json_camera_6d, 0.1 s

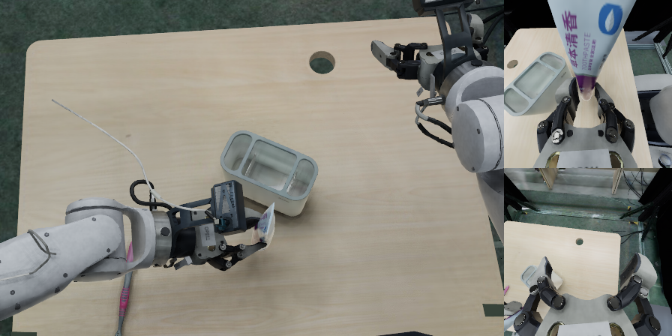R 226 -180 870, -19 -58 79, 98 -19 9, 126. L 11 99 950, 90 2 44, 14 94 -31, 28. Camera 1057, 0 -34 -94
{"right": {"position": [0.226, -0.180, 0.870], "rotation": [-0.103, -0.790, -0.605, 0.977, -0.195, 0.088], "gripper": 0.126}, "left": {"position": [0.011, 0.099, 0.950], "rotation": [0.415, -0.341, -0.844, 0.136, 0.940, -0.314], "gripper": 0.028}}

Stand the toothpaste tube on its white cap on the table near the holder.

{"right": {"position": [0.226, -0.180, 0.870], "rotation": [-0.103, -0.790, -0.605, 0.977, -0.195, 0.088], "gripper": 0.126}, "left": {"position": [0.013, 0.106, 0.961], "rotation": [0.390, -0.355, -0.850, 0.145, 0.935, -0.324], "gripper": 0.000}}
